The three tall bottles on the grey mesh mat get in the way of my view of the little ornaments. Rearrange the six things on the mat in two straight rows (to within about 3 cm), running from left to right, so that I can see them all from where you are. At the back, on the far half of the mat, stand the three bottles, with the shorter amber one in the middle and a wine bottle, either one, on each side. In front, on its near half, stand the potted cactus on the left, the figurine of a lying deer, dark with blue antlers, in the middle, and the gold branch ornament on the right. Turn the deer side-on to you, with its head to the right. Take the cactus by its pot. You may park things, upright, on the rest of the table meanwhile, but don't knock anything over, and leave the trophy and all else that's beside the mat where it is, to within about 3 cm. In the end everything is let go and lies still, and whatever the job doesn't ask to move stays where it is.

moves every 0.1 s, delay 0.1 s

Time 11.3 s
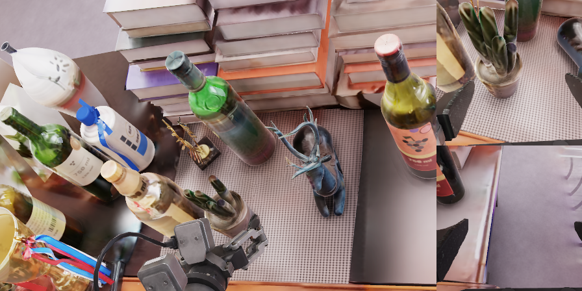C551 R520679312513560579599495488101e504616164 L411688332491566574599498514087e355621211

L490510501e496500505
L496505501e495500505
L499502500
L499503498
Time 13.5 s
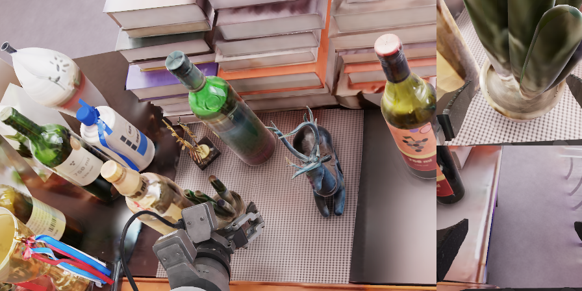C551 R520679312513560579599495488101e504616164 L404704344488568573598499518082e356625223

L502500502500500500460
L502500501500500500460e497500504
L502500500500500500460e497500504
L502500500500501500460
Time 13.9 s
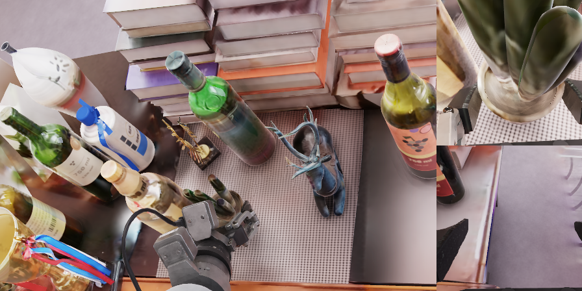C551 R520679312513560579599495488101e504616164 L404704345487567573598499518068e356625224

hold
hold
L501493500
L501487499
L507482496501501500490
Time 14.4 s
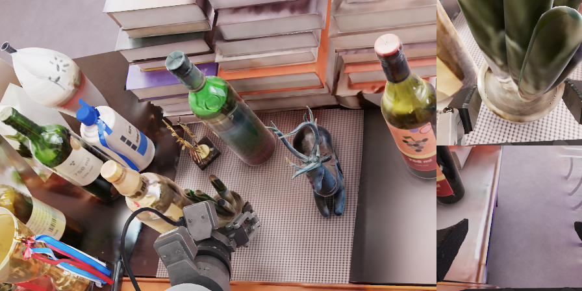C551 R520679312513560579599495488101e504616164 L405703344488568572598499517068e355624224

L513481493501503500490
L528485484501508499490
L537488477502511499490
L549493471501515500490
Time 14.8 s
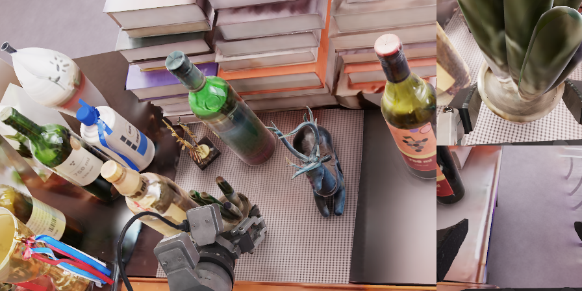C551 R520679312513560579599495488101e504616164 L412698339494568573599499510068e353623222

L556495469500517500490
L561496475500520499490
L563496481501521499490
L562494495502521500490
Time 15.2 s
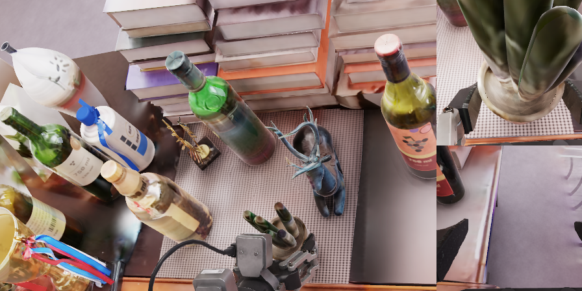C551 R520679312513560579599495488101e504616164 L432698327510569572599498487068e351622222

L564496502501522500490
L563495511502521500490
L563495516502520499490e518510539
L564495520501519499490
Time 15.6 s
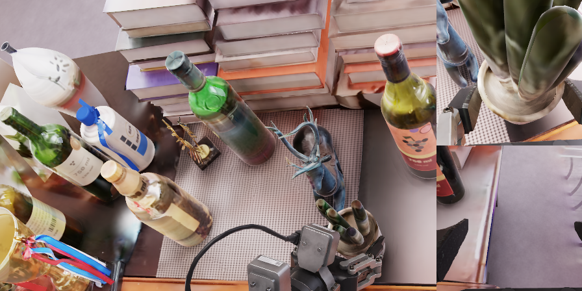C551 R520679312513560579599495488101e504616164 L462698324535569564588498453068e355626235

L562495523502518500490
L556496523502515500490
L550499520502512500490
L535504515502508500490
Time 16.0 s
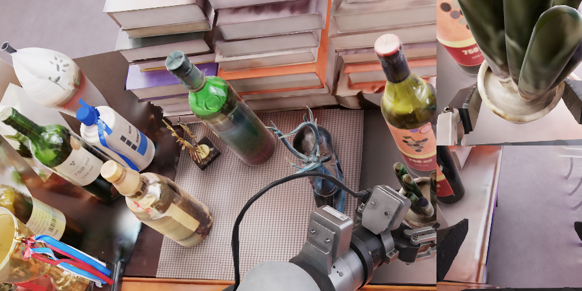C551 R520679312513560579599495488101e504616164 L483697330549568554575498434068e365628250

L524508511501505500490e513497528
L511511507e505496521
L505510506
L501509503
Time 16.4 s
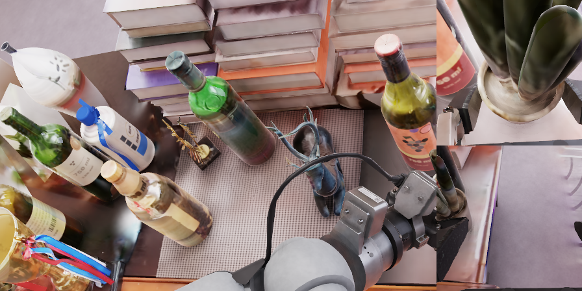C551 R520679312513560579599495488101e504616164 L494702333553568550570498428068e371628260

L502506501
L501500501501500499519
L499499499500500500519e495497509
L499499499500500500516e495497509
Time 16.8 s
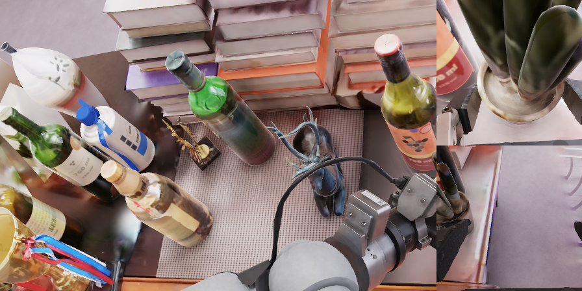C551 R520679312513560579599495488101e504616164 L494704333554568550570498428075e372628261

L500497503502501500505
L500498502
L499499502
L499498502
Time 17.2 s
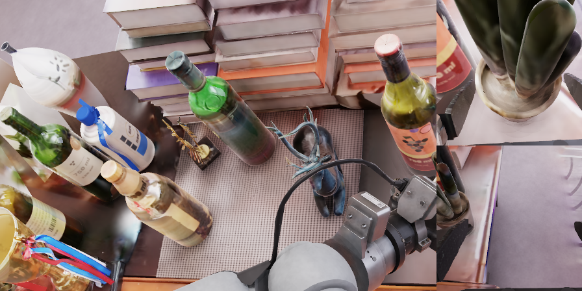C551 R520679312513560579599495488101e504616164 L494704333554568550569498428085e371627263

L499499502
L500499501
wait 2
L495494496
L491488491
L483483483
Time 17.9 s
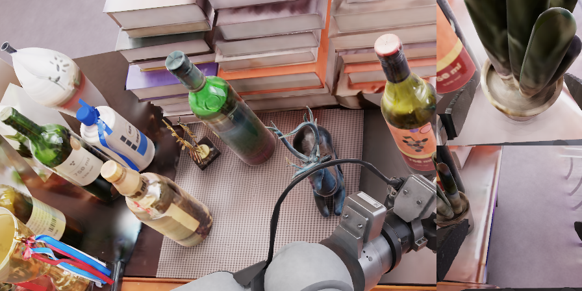C551 R520679312513560579599495488101e504616164 L493702333554567551569499428085e368627262

L477479480
L464486481501502497483
L454494482502504495483e446480489
L440506484503505495487
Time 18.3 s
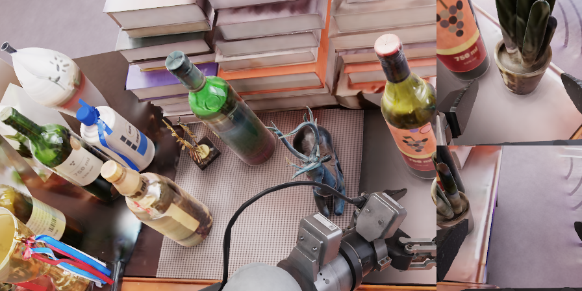C551 R520679312513560579599495488101e504616164 L481696327557565551568498426076e354623258

L439507484504507493500
L437509489505508492500
L437508496507509491500
L444506511508508492500
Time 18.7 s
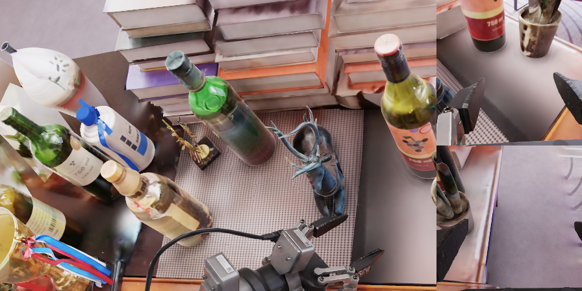C551 R520679312513560579599495488101e504616164 L458696322571552548558495419068e333610256

L451505522507508493500
L461496535507507492500
L463492546507505493500e504502509
L474494539505503495500e507506506
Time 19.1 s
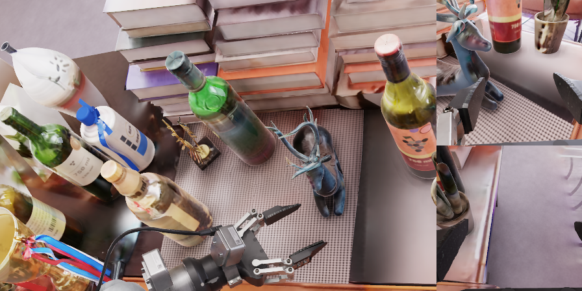C551 R520679312513560579599495488101e504616164 L442694331583536542546496411068e327604258

L482498530503500498500
L494500514
L498500506
hold
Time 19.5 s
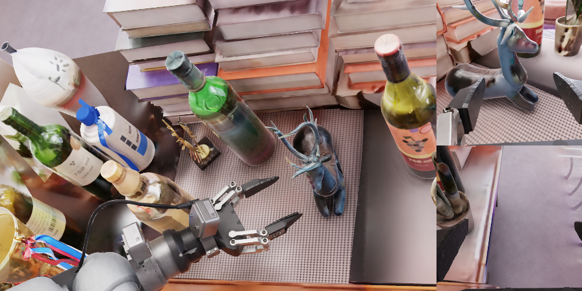C551 R520679312513560579599495488101e504616164 L436693341585532542545499410068e329606260

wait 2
L506502503
L511504507500501499500
L520507512
L524510516
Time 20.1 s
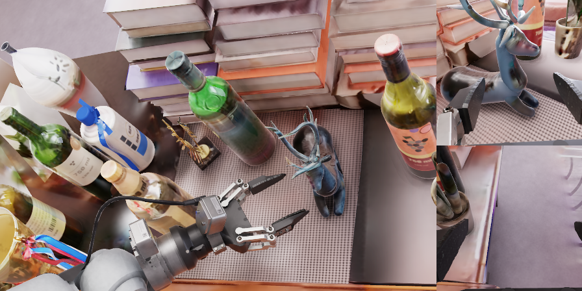C551 R520679312513560579599495488101e504616164 L439694343586531541544498410068e332608262

L526510513
L523509512
L514507508e516511501
L508505505e511508498
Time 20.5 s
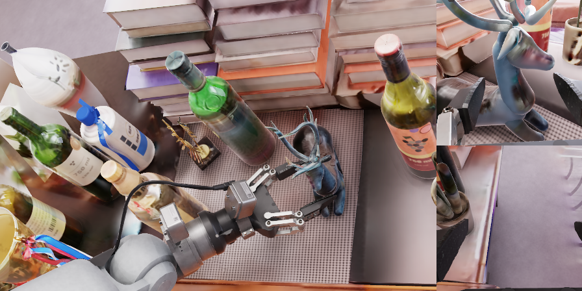C551 R520679312513560579599495488101e504616164 L448697347586531541544498410068e339613265

L502503504499499500460
L501502501499500501460
L501500501500500500460
L500499502500500500460
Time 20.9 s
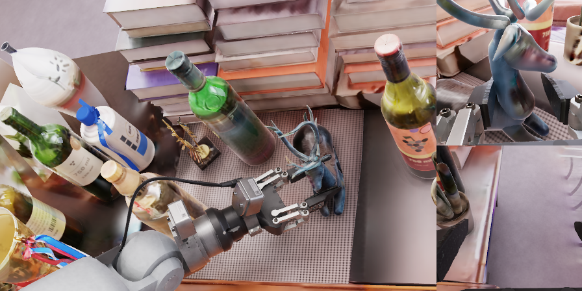C551 R520679312513560579599495488101e504616164 L451699348586532541544498410045e342615265

L500499502500500500460
L500499502500500500460
L500499501
hold
L500493501
L500486501
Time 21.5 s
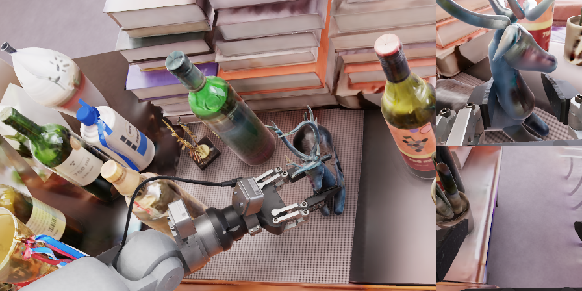C551 R520679312513560579599495488101e504616164 L451699348586532541543498410045e342615265

L497480496501496499490
L496476493502493498490
L494482484501487498490
L491487480501482499490
